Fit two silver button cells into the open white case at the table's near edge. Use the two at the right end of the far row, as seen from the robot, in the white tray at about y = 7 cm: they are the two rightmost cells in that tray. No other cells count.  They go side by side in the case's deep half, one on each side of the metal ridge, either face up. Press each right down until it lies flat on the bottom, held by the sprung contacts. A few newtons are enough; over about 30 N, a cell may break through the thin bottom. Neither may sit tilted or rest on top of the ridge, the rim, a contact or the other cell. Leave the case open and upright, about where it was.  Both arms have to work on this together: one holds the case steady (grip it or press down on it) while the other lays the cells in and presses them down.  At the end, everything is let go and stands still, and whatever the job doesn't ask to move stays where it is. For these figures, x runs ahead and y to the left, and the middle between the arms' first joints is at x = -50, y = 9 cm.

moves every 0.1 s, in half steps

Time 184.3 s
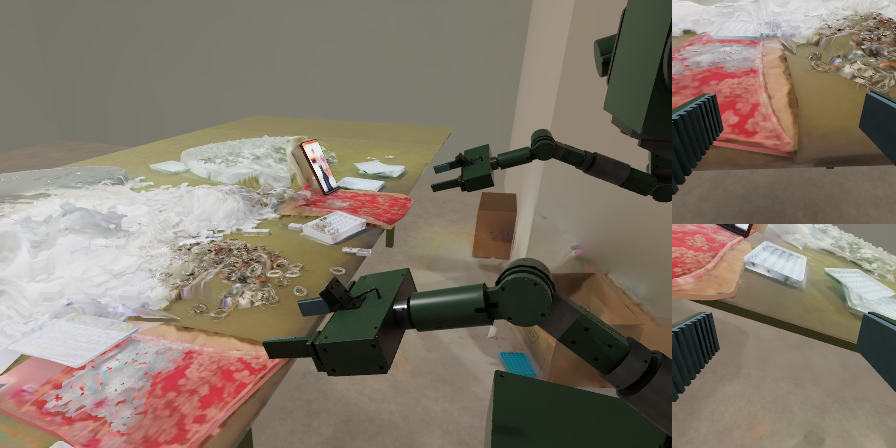C522 R572585549413536535525469592086e714582517 L482584369414536536538499592086e612594310

R494484495499494498474 L502488508498506499484
R490474488496490495474 L505474511498512499484
R480460481496484493488 L506462521496520499493
R474454474495480491500 L511460530493524498500
R460448464497476490500 L513458544493530498500
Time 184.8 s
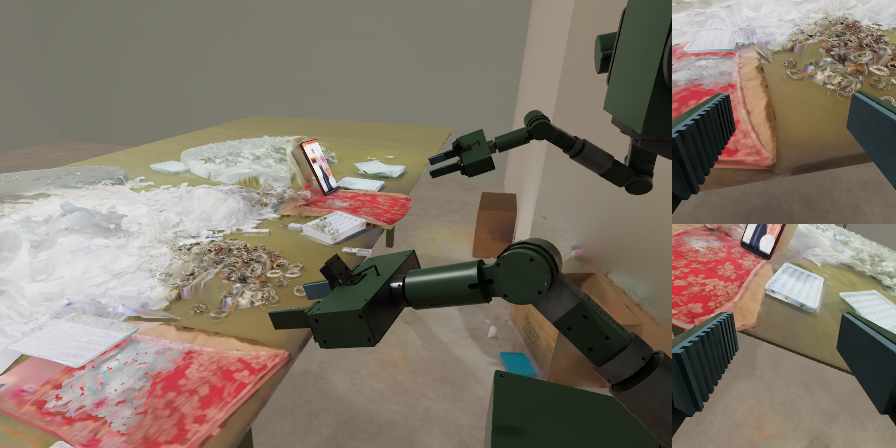C522 R567575544412541522510472595062e704582533 L484577375422540548552501585070e598592300

R451446456495472489500 L514458554493534498500
R438448445494468487500 L517460564491536497500
R428450440494466487500 L519464571489538497500
R416454429492464488500 L522468581489542497500e365452461
R408460423492464488500 L524472587491546497500e362442472
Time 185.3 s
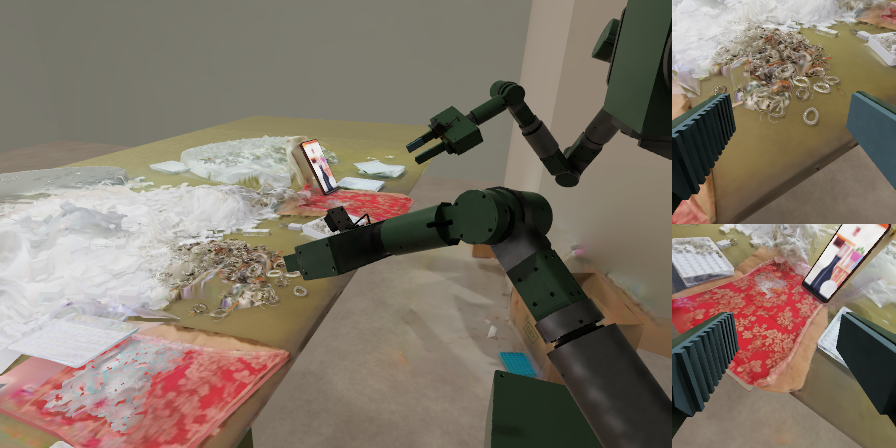C522 R549562527415552492477478595062e667582553 L490569395445548569580504560070e567583290

R403468418492464488500 L522478589489546497500
R400474415492462486500 L524482595489546497500
R397482414492462486500 L525488597491544497500
R395490412492464486500 L525492597491544497500
R398500416492468488500 L526496594491542497500
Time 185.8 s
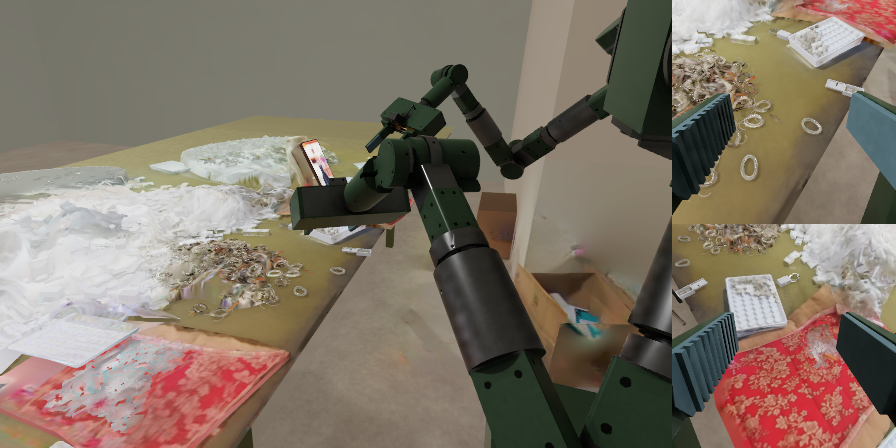C522 R525558508429560464447488584062e629576552 L496568417476557579596504526070e539571294

R400506417492470488500 L525500593491540497500
R406518424495472489500 L524506589493536496500
R410524429495474491500 L523510583493532496500
R420536440495480491500 L524518572495528497500
R428542446496484493500 L522520567495526497500
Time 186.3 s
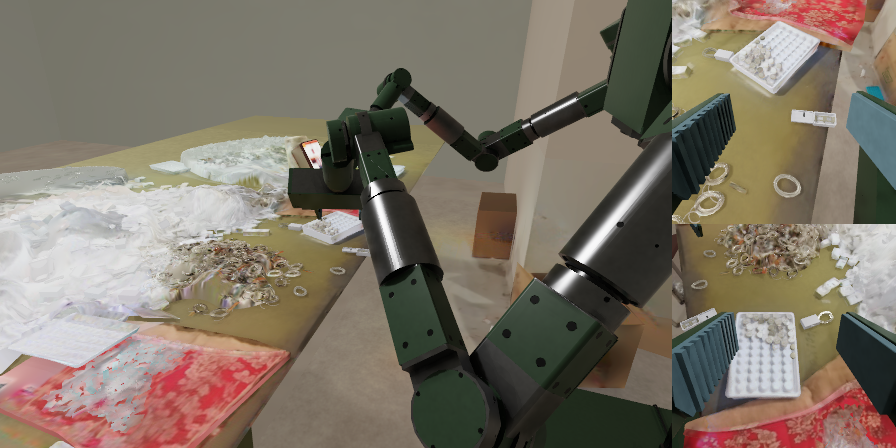C522 R501562491445563445428497569061e605568541 L502571439503562578600501495070e523562312

R444552460498492494500 L518526553495520497500
R458556471 L515524544498514499500
R478556483 L511528530500506500500
R493550490 L510526520
R498534494 L507514510
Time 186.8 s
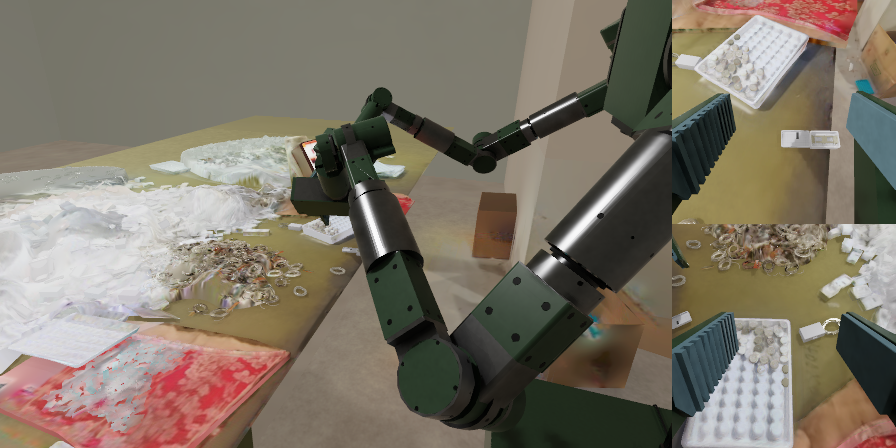C522 R491574485448563442425499566061e601567535 L505579450512564576599499484070e522563322

R501516496 L505502503
R501508498
R501508498
R501506498
hold
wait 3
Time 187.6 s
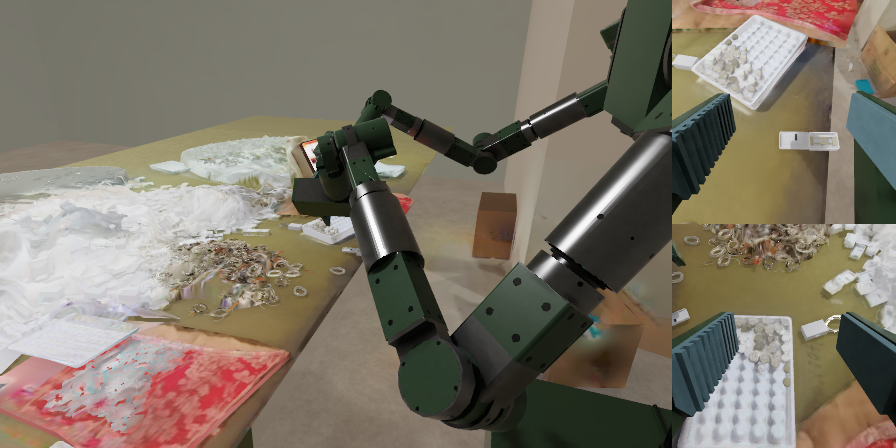C522 R491575484448563443425499566061e601568535 L506579450512564576599500484070e522564322

R501508504503498497460 L504508501501502502460
R504518505507500494460 L511514501500502506460
R507528508510500491474 L518524503500502508460
R507534510512500490493 L520532504502504508464
R505538509508500493500 L515538502502502506477
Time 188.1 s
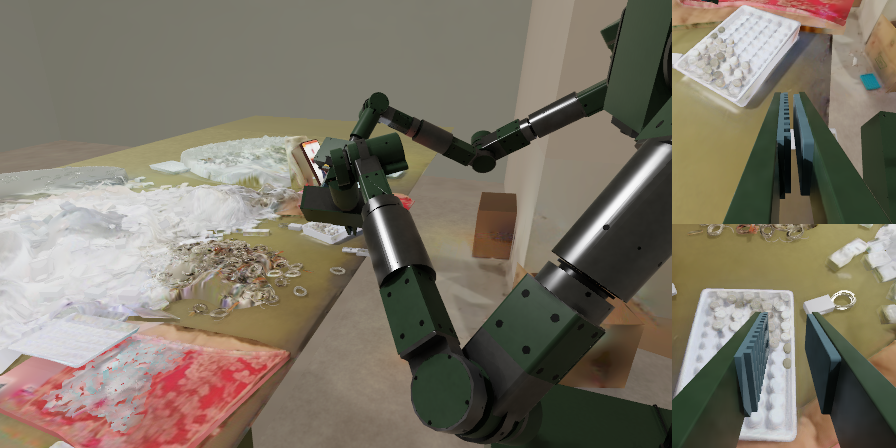C522 R492581486453570447425499566023e601567535 L508583451511564576598505482004e525566321

R504540505507500494500 L508538500500500506500
R502534501 L504530501
R502526499 L502524499
R502512499 L500512500
L500504500
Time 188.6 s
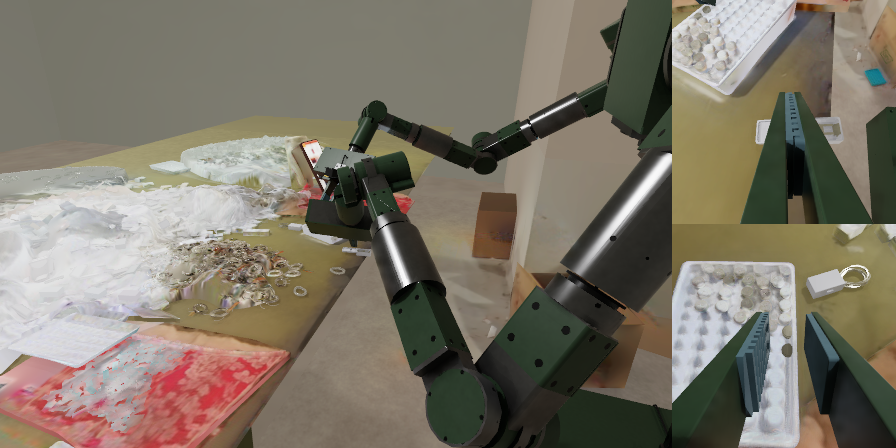C522 R493588487455573449425500566022e601568534 L510590451509564576598508482000e528569320

hold
hold
R499504502 L500504500
R499506502 L500506500501502498500
R500510500 L500508500
R500512500 L502508499
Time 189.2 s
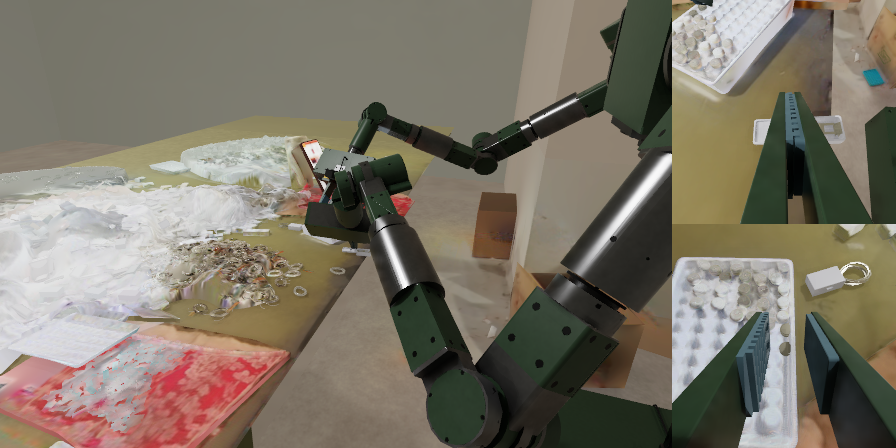C522 R492589487454573449425500566022e602568534 L510591451510564576598507481000e528570320

R500510500 L501508498
R500506500 L501506498
L502504499
L501504498
L501502498
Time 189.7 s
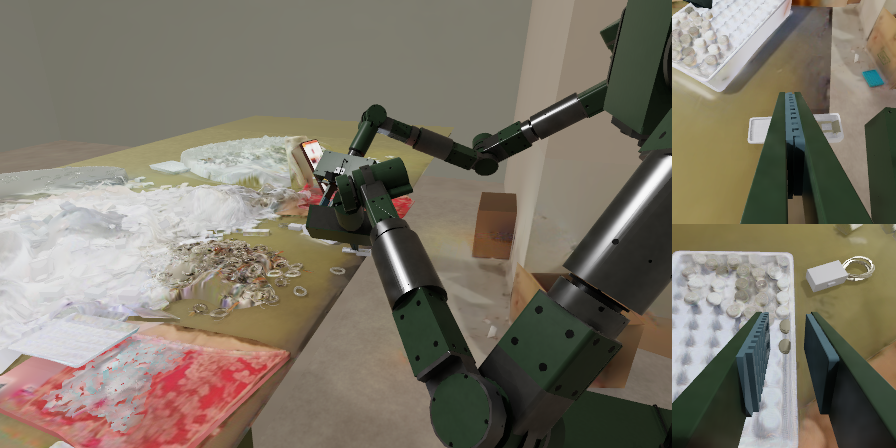C522 R492590487454573449425500566022e602569534 L510592451510563577598507481000e529570320

hold
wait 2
L500502500498500501508
R500502500 L502504499
R500502500498498501495
R500500500498498501495
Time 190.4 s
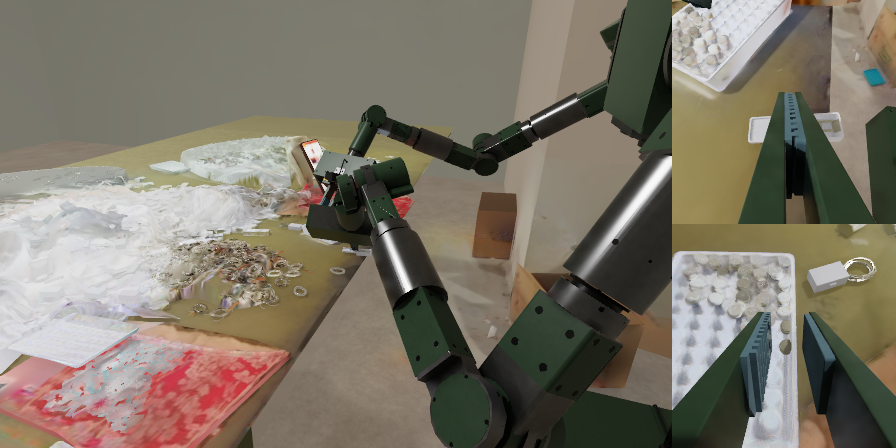C522 R492591487455572448425500566019e602569534 L510592451510564577598507481000e529570320

R500500500500500500495
R500500500500500500495
R500502500500500500495
R500500500500500500495
R500500500500500500495
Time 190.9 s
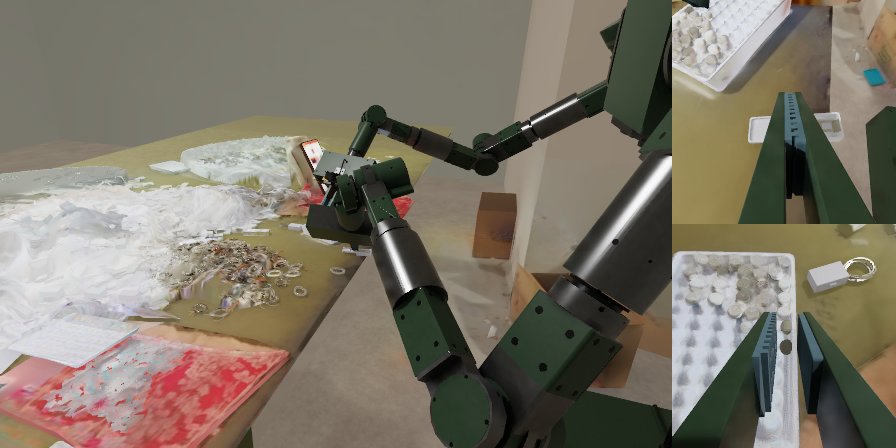C522 R492591487455572448425500566013e602569534 L510592451510564577598508481000e529570320

R500500500500500500495
R500500500500500500495
R500500500500500500495
R500500500500500500495
R500500500500500500495
R500500500500500500495
R500490500500500500508
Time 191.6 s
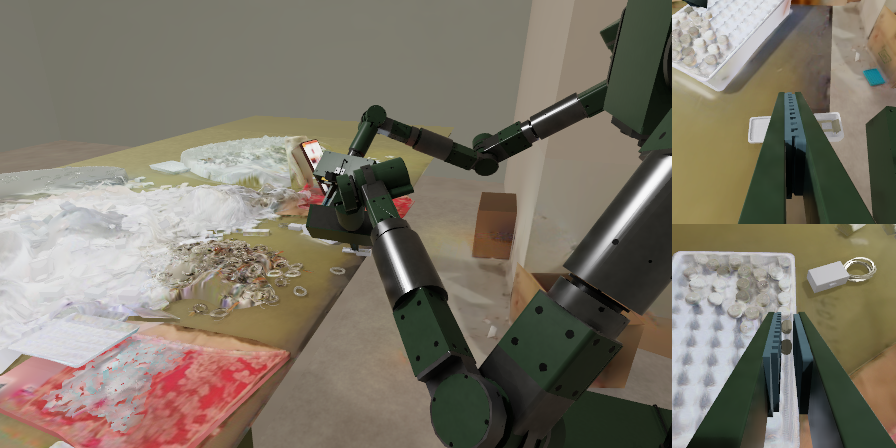C522 R492591487455572448425500566008e602568534 L510592451510564576598508481000e529570320

R500480500
R500466500500500500508
R500456500
R498472501
R500492500
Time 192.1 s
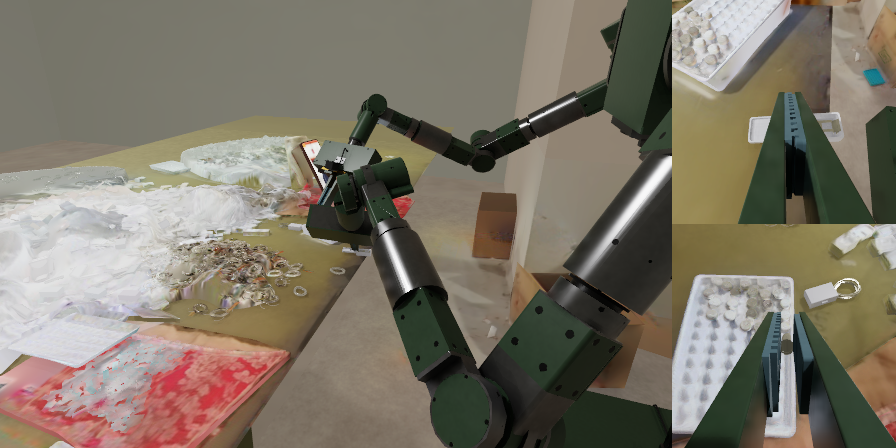C522 R493584487455573448425500566008e600566535 L510592451510564576598508481000e529570320

hold
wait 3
R509492489500494500500
R518484478501488502500
R532486461501482504500
R541488450501476504500
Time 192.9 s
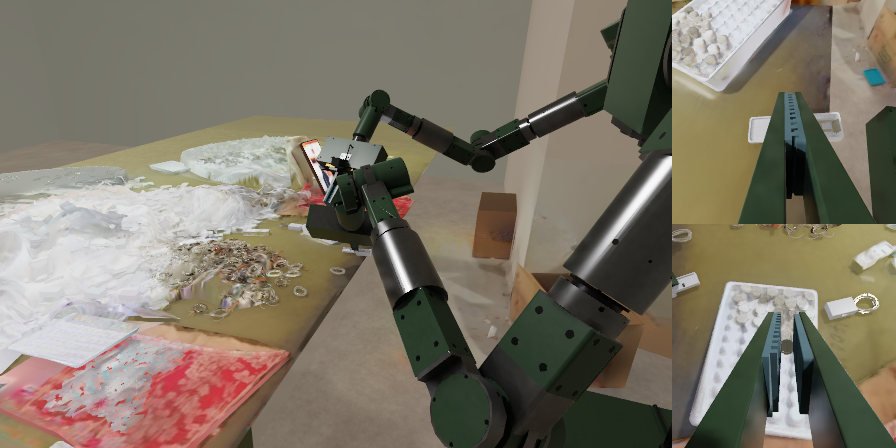C522 R497581481459572445418498558008e600567534 L510592451510564576598508481000e529570320

R551492439501472504500
R557494431501468504500
R561496424501468504500
R560498420501468504500
R553502418502470501500
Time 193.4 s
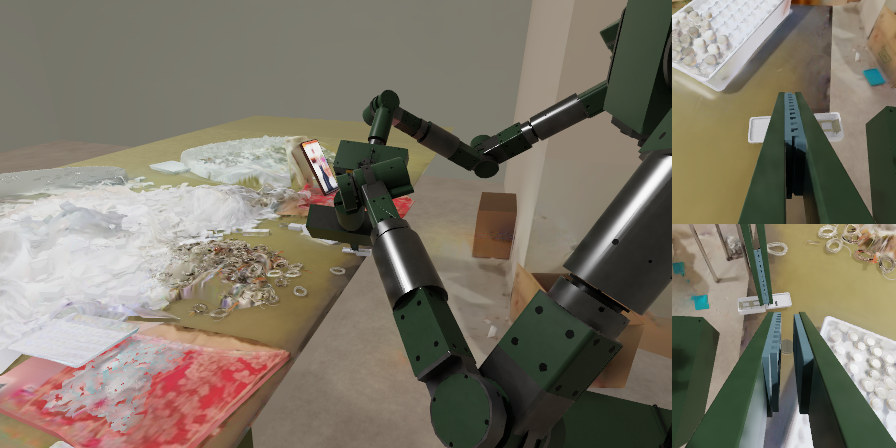C522 R512580462473572436406494532008e600569529 L510592451510564576598508481000e529570320

R546504417502474501500
R526514426501480502500e495510456
R508526435501486502500
R498532459501492502500
R492532479
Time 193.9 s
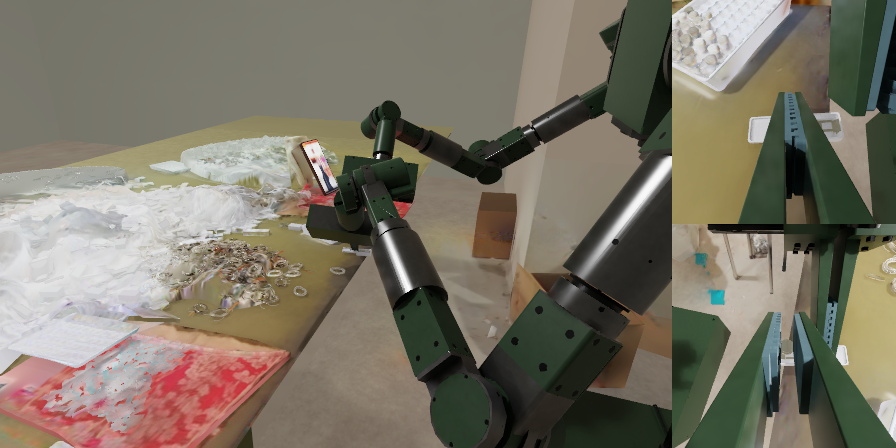C522 R516586447482573434402492518008e599571520 L510592451510564576598508481000e529570320

R496530493
R499522498
R502514499
R500510500
R500506500
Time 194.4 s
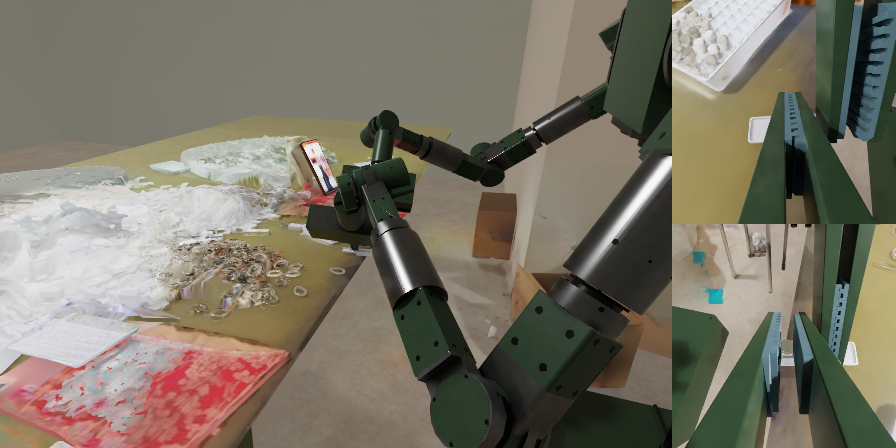C522 R516590446482572434402492519008e600572519 L510592451510564576598508481000e529570320

hold
hold
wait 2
R499502502
R499504502499498498500
R501508502
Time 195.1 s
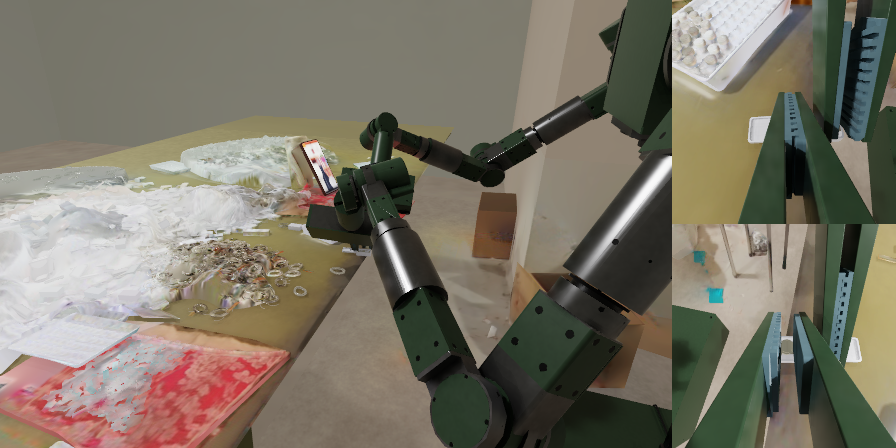C522 R516591447482573433402493518008e600572519 L510592451510564576598508481000e529570320

R500508500
R500506500
R500504500
hold
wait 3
R500500500500500500514
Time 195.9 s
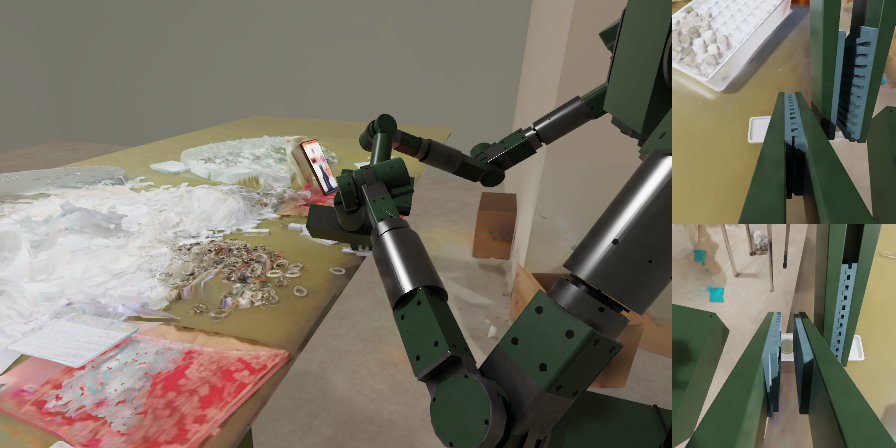C522 R516592447483573433402493518012e600572519 L510592451510564576598508481000e529570320

hold
R502502501500500500495
R500500500501500502495
hold
hold
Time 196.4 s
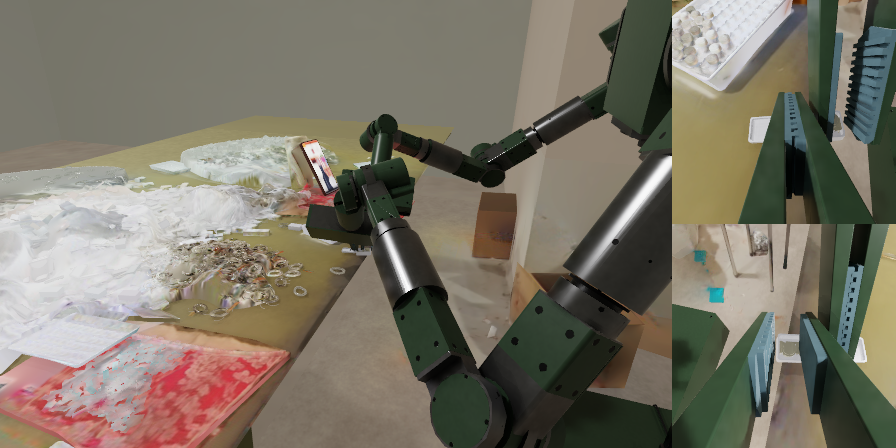C522 R516592446483572433402492518015e601572519 L510592451510564576598507481000e529570320

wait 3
R500494500
R500488500
R502486499499500496500
R504484499
R508482498498500494505
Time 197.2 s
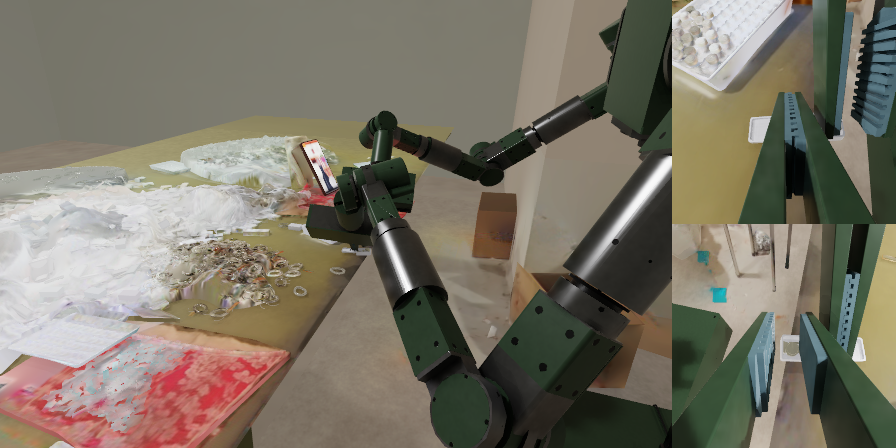C522 R517591447484573434402494517015e600572519 L510592451510564576598507481000e529570320

R513480496497500490505
R514492498498500492500
R510504499
R506512498
R502514499
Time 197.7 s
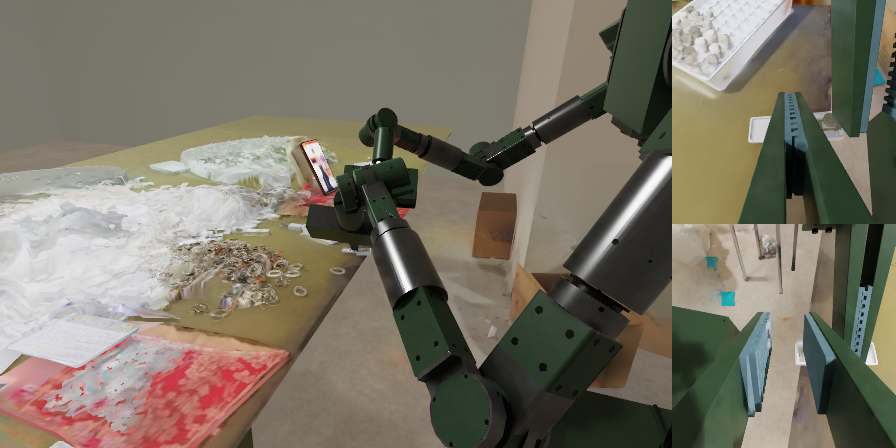C522 R519589446487572432402499517020e600571519 L510592451510564576598507481000e529570320

R500512500
R500510500
R500506500
hold
hold
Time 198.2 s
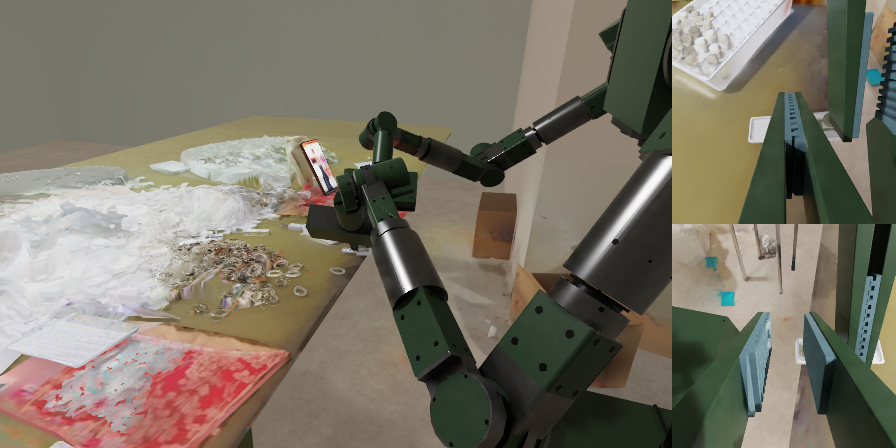C522 R519590446487572432402499518020e600572519 L510592451510564576598507481000e529570320

hold
R501504502
R499510502
R499512502
R499510502
R501508502
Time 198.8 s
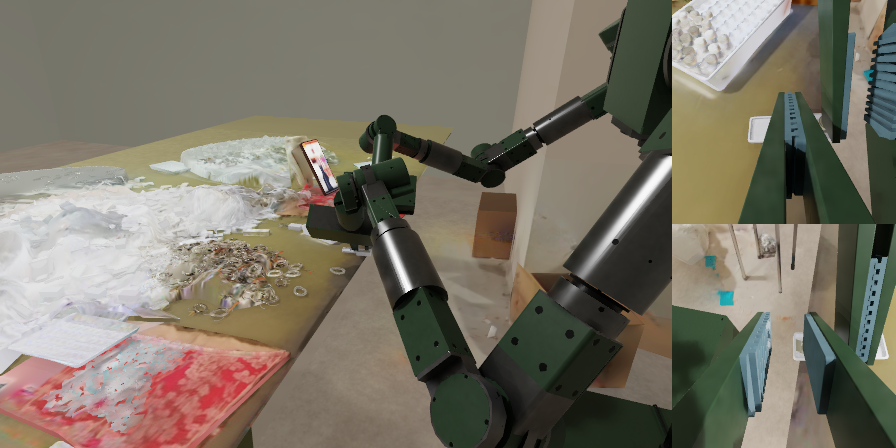C522 R519592446487572432402499518020e601573519 L510592451510564576598507481000e529570320

R500506500
R500506500
R501506502
R501508502
R500506500
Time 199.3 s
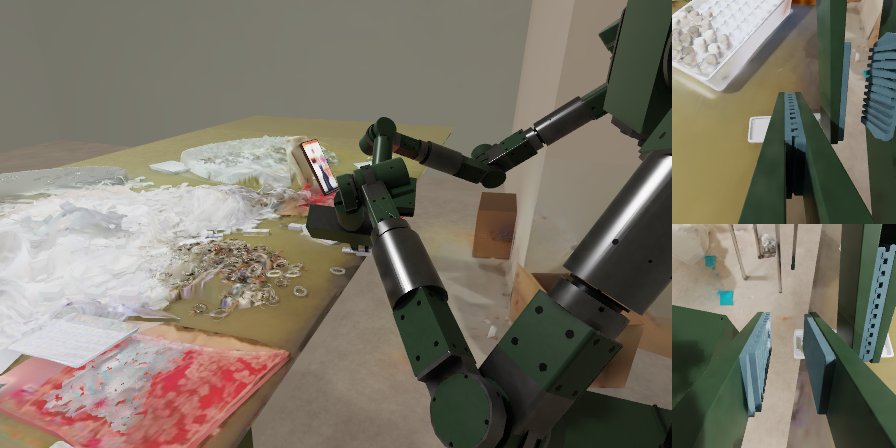C522 R519593446487572432402499517020e601573519 L510592451510564576598507481000e529570320

R500506500
R500504500
hold
hold
hold
R500500500
hold
R500500500
R501498502
hold
hold
hold
hold
hold
hold
R500502500
hold
hold
hold
R500506500
R500506500
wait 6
R500500500
hold
R500500500
R501498502
R502496501
hold
hold
hold
hold
hold
R498498499
R494496495
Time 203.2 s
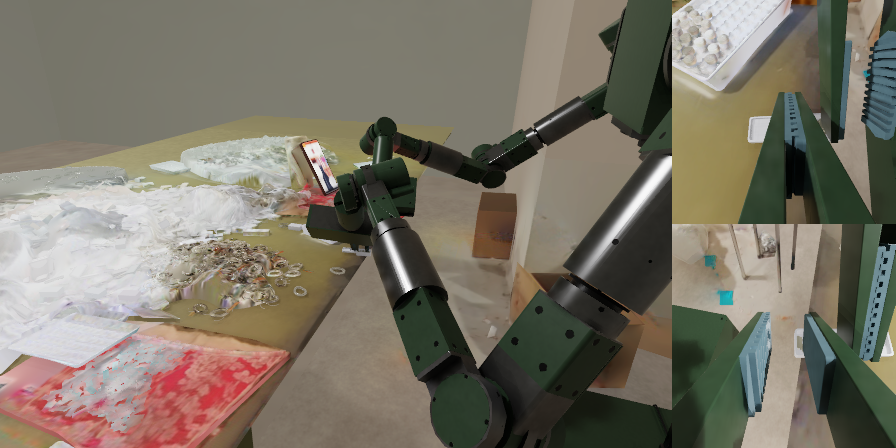C522 R519593446487572432402498518020e601573519 L510592451510564576598507481000e529570320

R497484497
R498476499
R503470510
R508468521
R501464539
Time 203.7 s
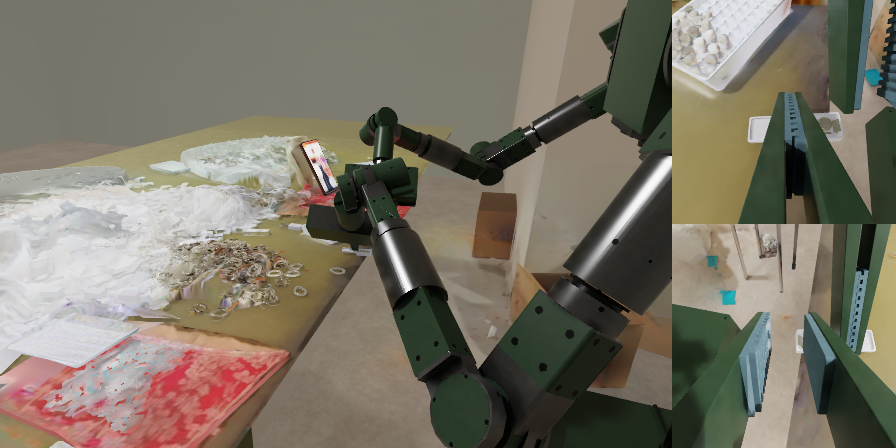C522 R520588449488573432402499517020e599571521 L510592451510564576598507481000e529570320

R491458553
R469462565500502500500
R451468575
R437476577500504500500 L502492499
R429482576 L504482499
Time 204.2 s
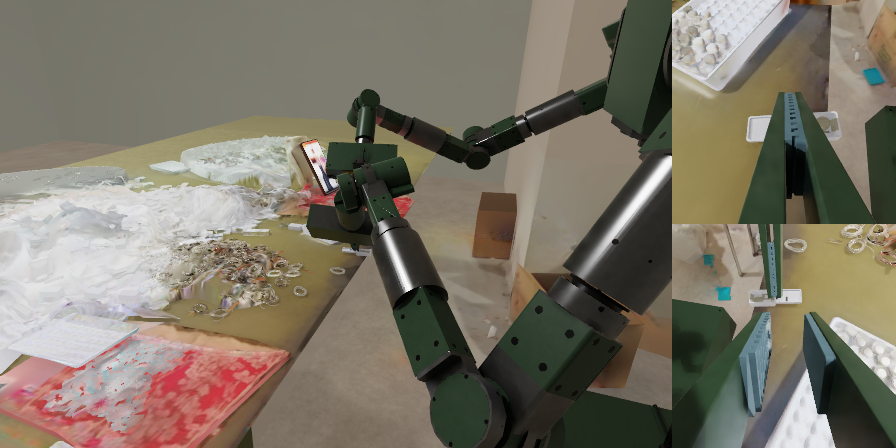C522 R509580467487573433402500519020e593562529 L511592450510564576598507481000e529570320

R427492572501504502500 L512472498499500498500
R426496566500506500500e462452499 L518466499501500496500
R435508555e464456490 L530470497
R444516542 L538476495501500496500
R466526527501502502500 L536498495
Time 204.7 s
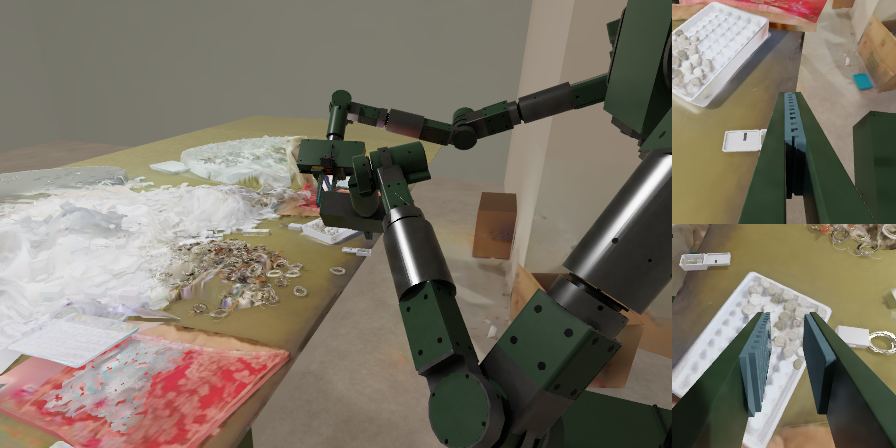C522 R492582483484573433403500523020e584550530 L518586449512564576598504481000e529570320

R484530511 L530516497499500496500
R495530504 L518522499
R498524501 L504520501
R499516498 L500512500
R501512498
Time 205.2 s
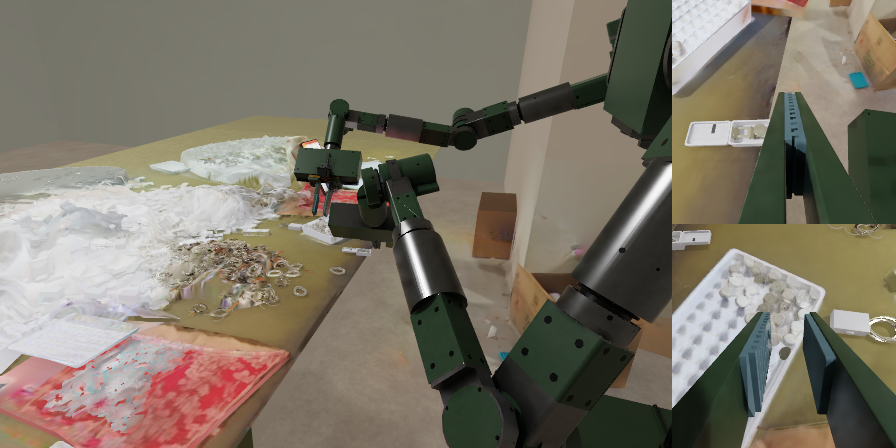C522 R491588484483573433403499523020e584550529 L521590449513564575598502481000e532572319

R500504500e498504486
Re498502486
hold
hold
hold
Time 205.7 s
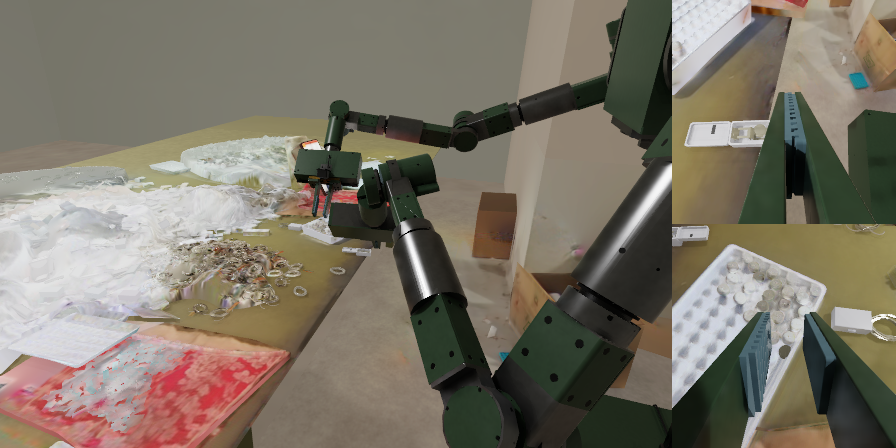C522 R491588484483573434403499523020e584551527 L521590449513564575598502481000e532573319

hold
hold
R501504502 L500506500500498500500
R502506501 L500512500
R501506502 L498514501
R501506502 L496514501
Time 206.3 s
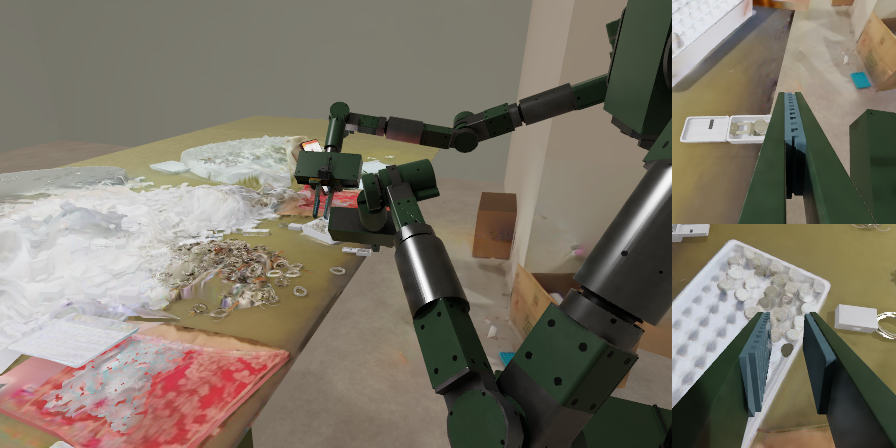C522 R491589484484573433403499523020e584551527 L521592449513564576598502482000e533573318

R500506500 L492508502
R500506500 L488502502
R500504500 L486500502
L487500504
L492500502
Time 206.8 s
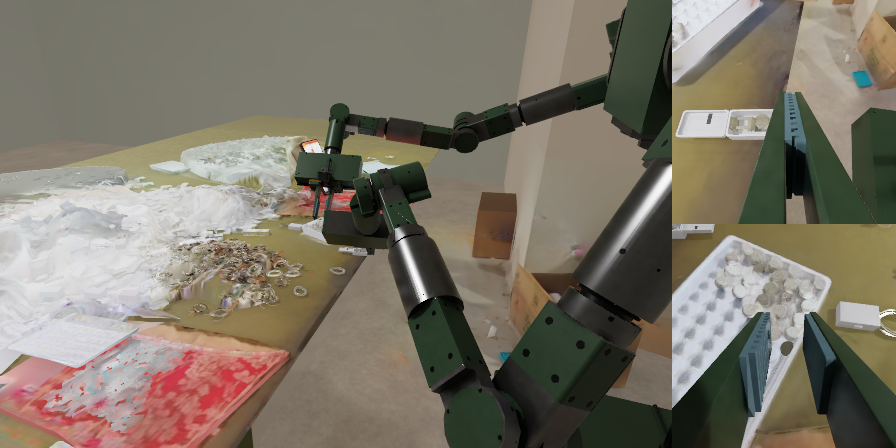C522 R491590484483573433403499523020e585552527 L518594449513565575598502482000e532573319

Re496500487 L494498502
Re498500486 L498496501
L502496499
L504490499
L501482498
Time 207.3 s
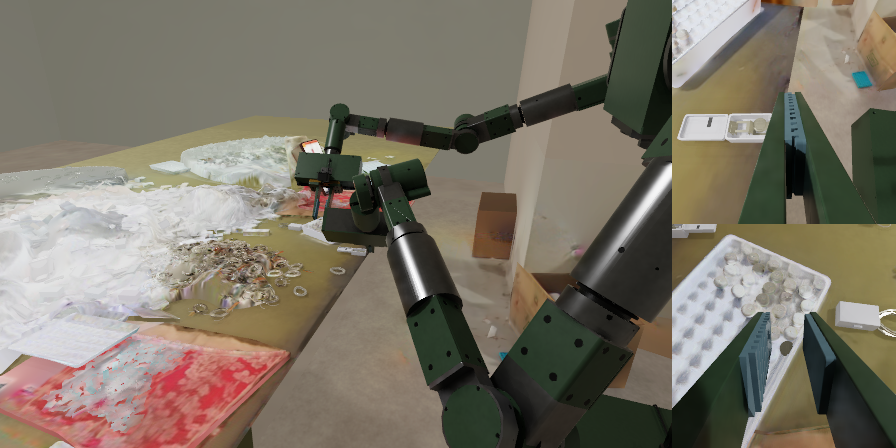C522 R491590484483573433403499523020e585552526 L518593449513564575598502481000e532572319

L498482499
L492486500
L494496502
L496504501
L498506501
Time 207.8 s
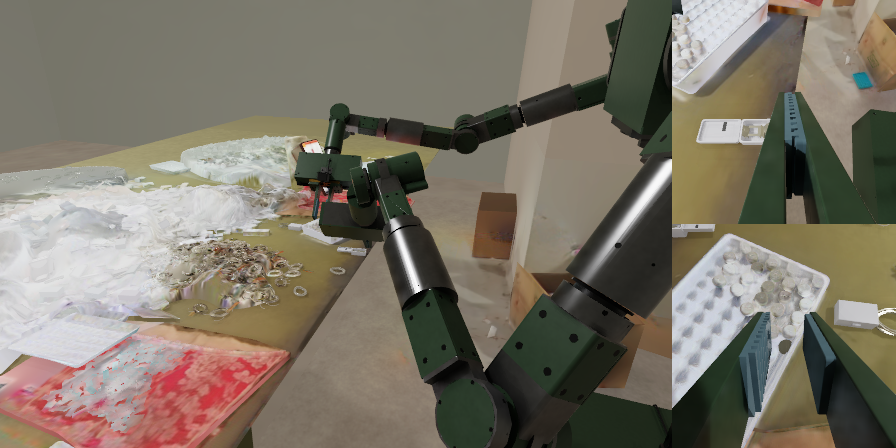C522 R491590484483573434403499523020e584552526 L517590449513564575598502482000e530571319

hold
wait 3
R501502502
R500502500499500498495
R500500500499500498495
R500500500500500500495
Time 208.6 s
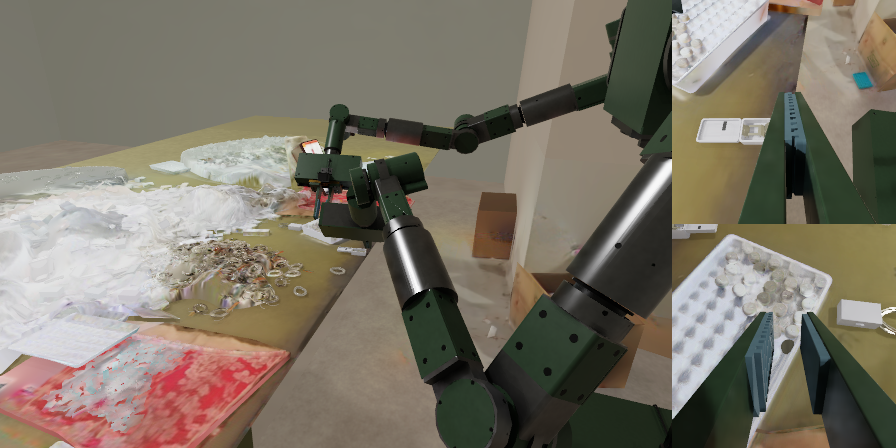C522 R491591484484572433403500523017e584552526 L517590449513564575598502482000e530571319

R500502500500500500495
R500500500500500500495
R500500500500500500495
R500500500500500500495
R500500500500500500495
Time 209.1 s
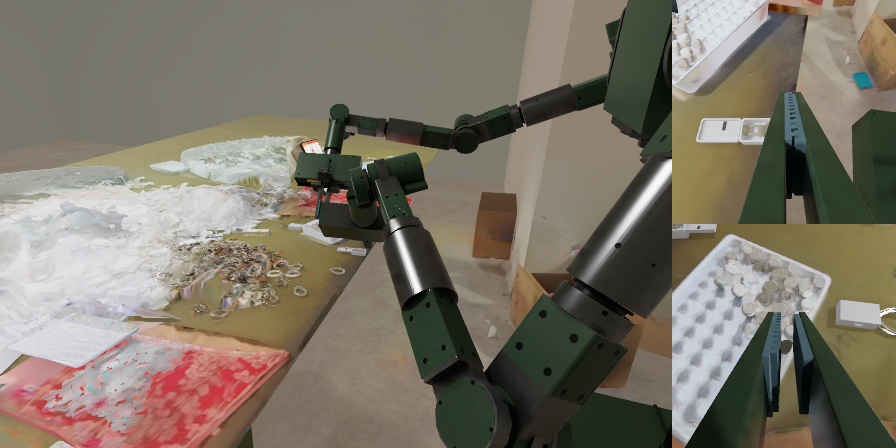C522 R491590484484572433403499523008e584552526 L517590449513564575598502482000e530571319

R500500500500500500495
R500500500500500500495
R500500500500500500495
R500500500500500500508
R500490500
R500480500500500500508
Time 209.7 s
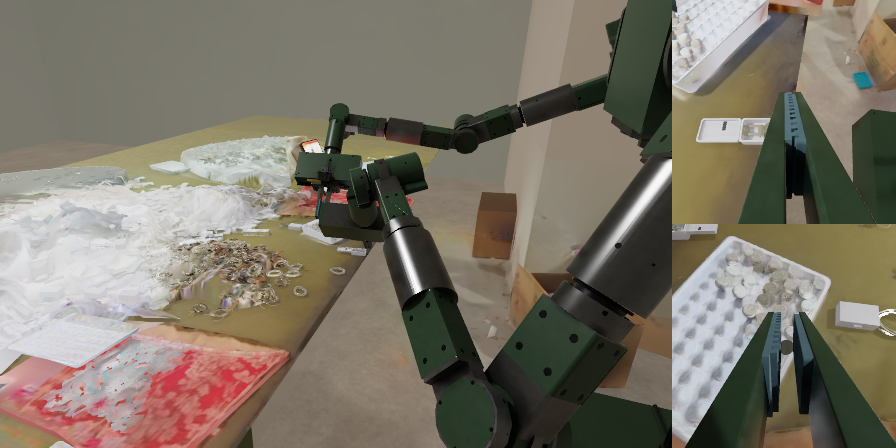C522 R491590484484573433403499523008e584552526 L517590449513564575598502482000e530571319

R500466500
R500456500
R498472501
R498494501
hold
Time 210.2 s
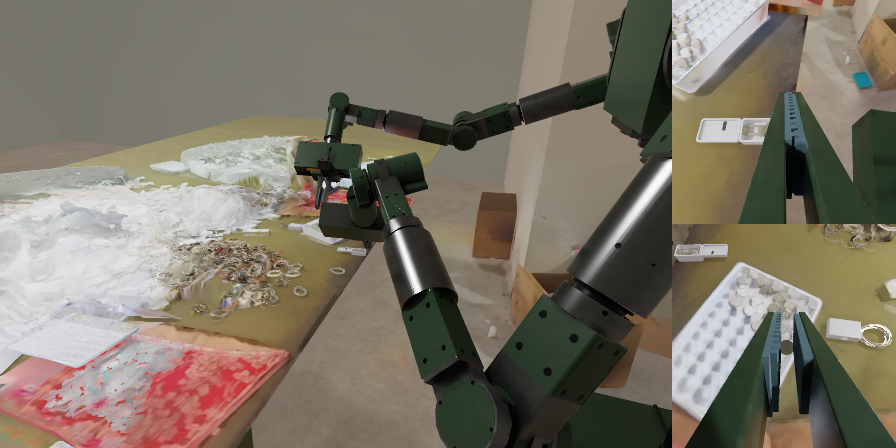C522 R491584484484573433403499523008e583550526 L517590449513564575598502482000e530571319

hold
R507492488 L500502500499502498500
R513484475 L500506500
R522488456499498498500 L500508500
R530492439 L500508500
R536496425499496498500 L500508500
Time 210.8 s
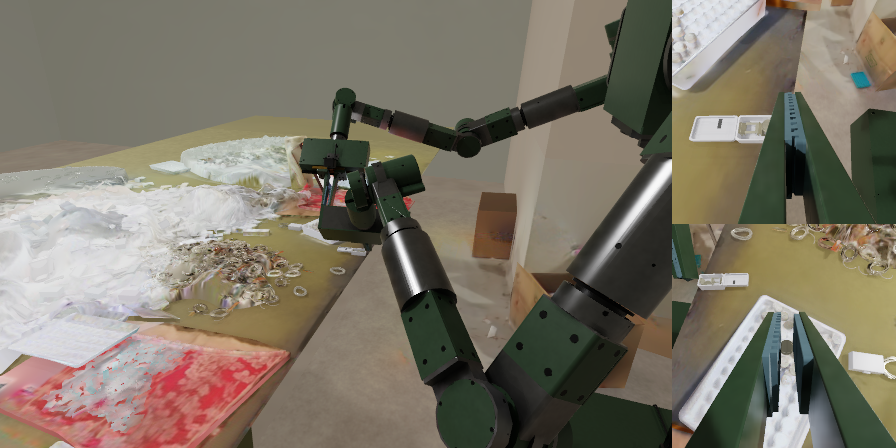C522 R496580473485572433402500522008e585555522 L517592449514564575598501481000e530571319

R540502417 L499506498
R543508414499498496500e518538442 L498506499
R545512414499496496500e520536440 L496506499
R540516423 L498504499
R534522433
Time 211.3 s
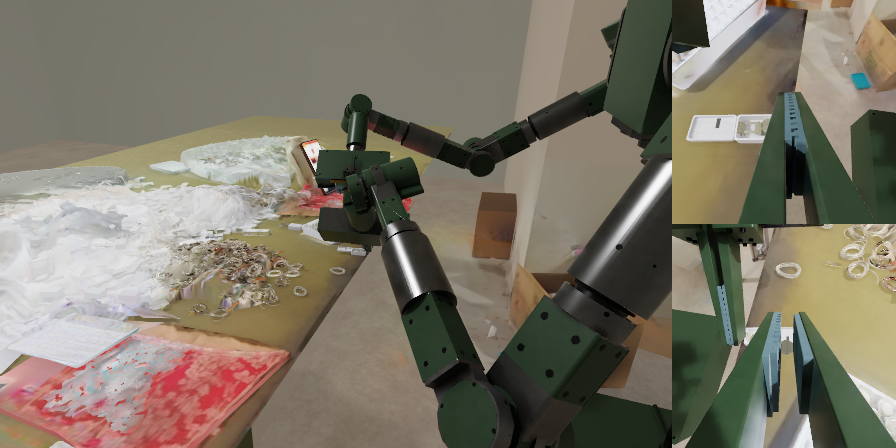C522 R507583453488573432402502520008e590563510 L517592450514564576598501481000e531572319

R525530457
R515532475
R507528489
R503522497
R500516500
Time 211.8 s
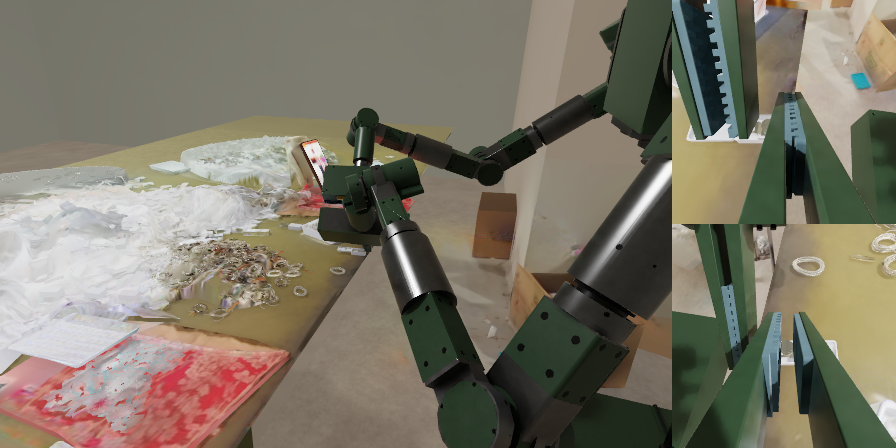C522 R509589448488572432402502520008e594568507 L517592450514564576598501481000e531572319

R500512500
R500506500
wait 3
R501502502
R502504501
R502508501
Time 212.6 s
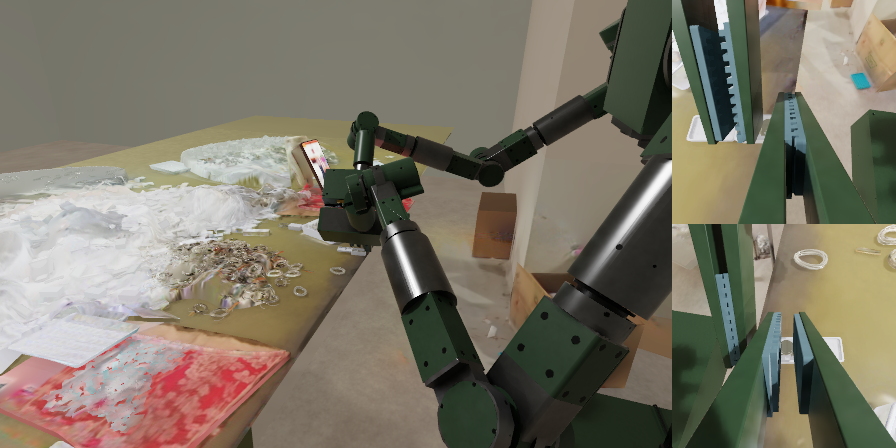C522 R510591448488572432402503520008e595568507 L517592450514564576598501481000e531572319

R500510500
R500506500
hold
hold
hold
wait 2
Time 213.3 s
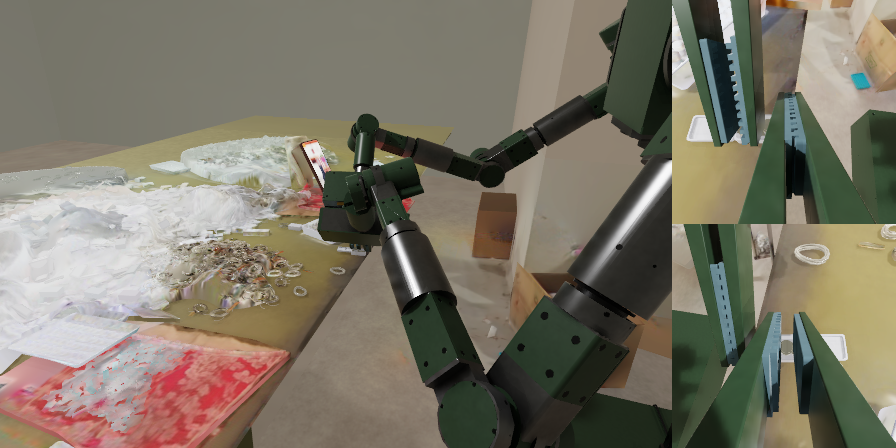C522 R510592448488572432402503520008e595569507 L517592450514564576598501481000e531572319

R500502500499500498514
hold
R500500500500500500495
R500500500502500499495
hold
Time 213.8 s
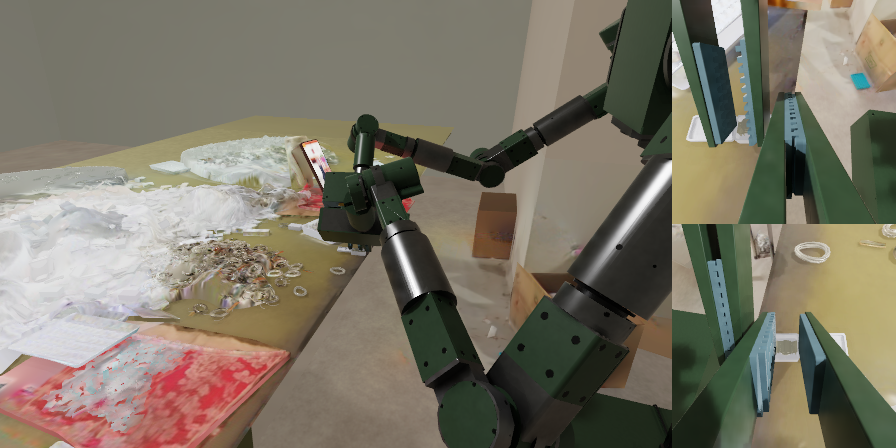C522 R510592448488573432402503520015e595569507 L517592450514564576598501481000e531572319

hold
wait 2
R500494500
R500488500
R496484501501500502500
R492482502
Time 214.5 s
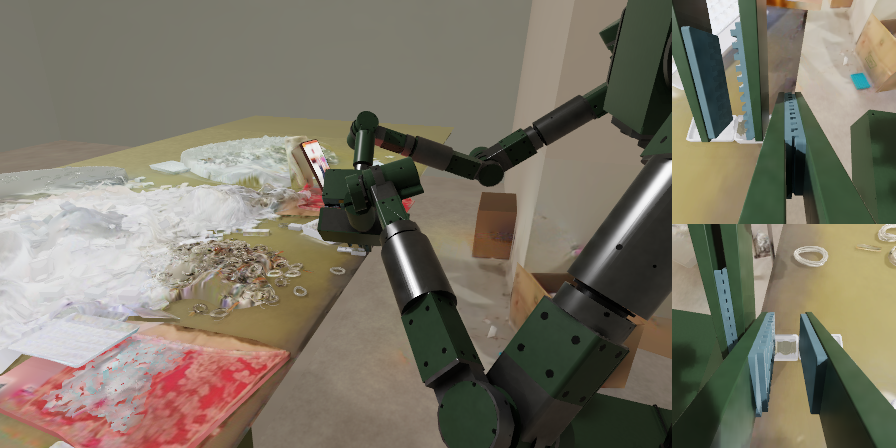C522 R509591448488573433402502520015e594568507 L517592450514564576598501481000e531572319

R482482503500500506500
R474482504500500508500
R478492504502500506523
R482502503501500504523
R492510500501500502509
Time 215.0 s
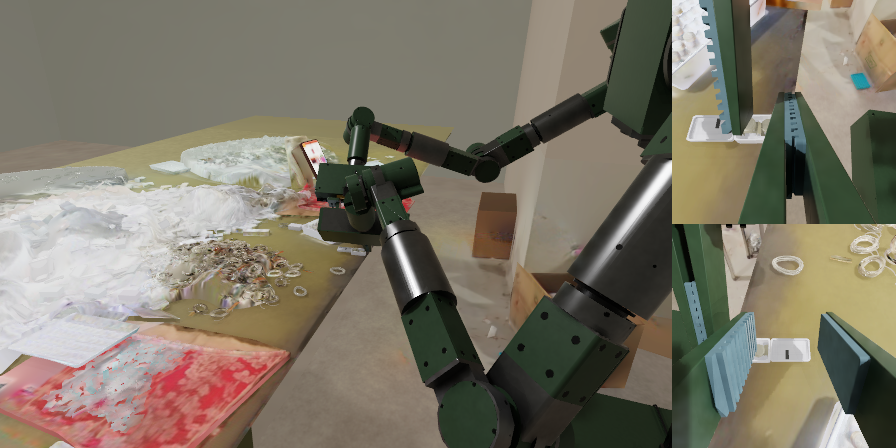C522 R505589449485573433402498520038e592566507 L517592450514564576598501481000e531572319

R498514501
R500514500
R500510500
R500504500
hold
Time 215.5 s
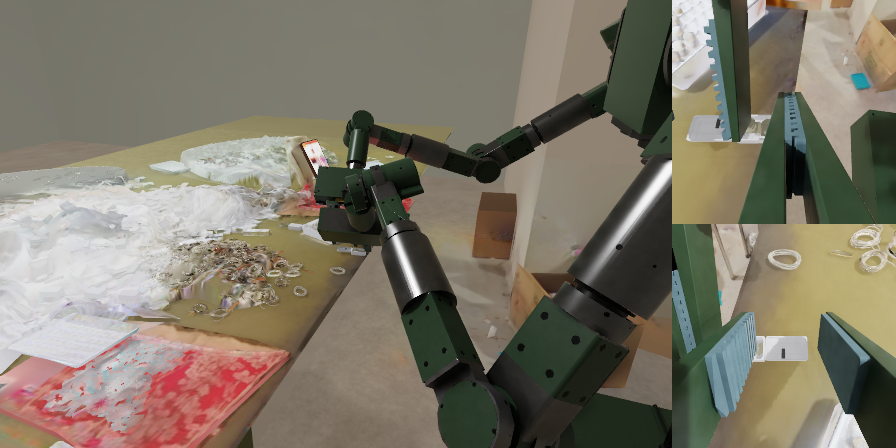C522 R504591449485573433402498520038e593566507 L517592450514564576598501481000e531572319

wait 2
R499502498
R500508500
R500510500
R500510500
R500508500
R501508502
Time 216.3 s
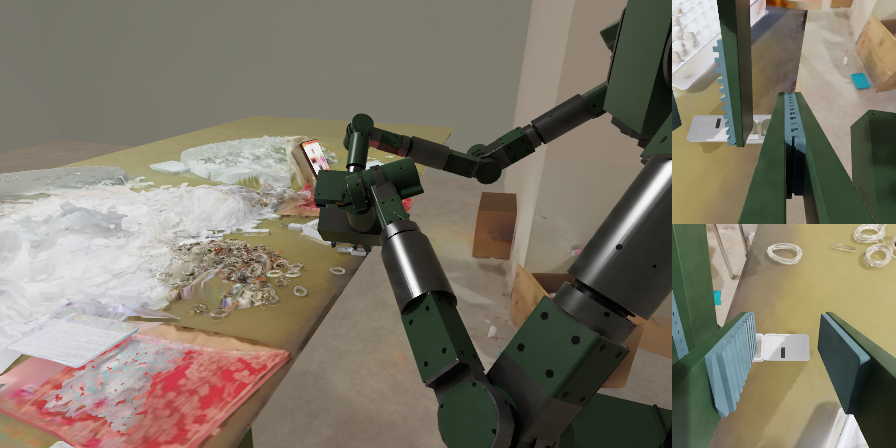C522 R504592449485573433402498520038e593567507 L517592450514564576598501481000e531572319

R501506502
R500506500
R500506500
R501508502
R501508502
